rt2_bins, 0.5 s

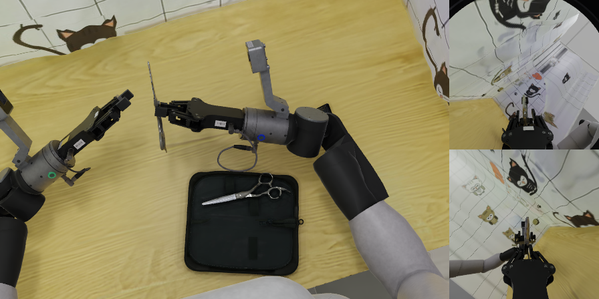R 441 19 192, 35 92 18, 65 -10 -75, 12. L 467 77 210, 28 -89 36, -66 9 74, 34. Camera 110 9 1078, 26 -8 -96, -29 -96 0

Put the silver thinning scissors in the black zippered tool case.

0 128 128 128 128 128 128 255 127 106 129 127 128 128 147
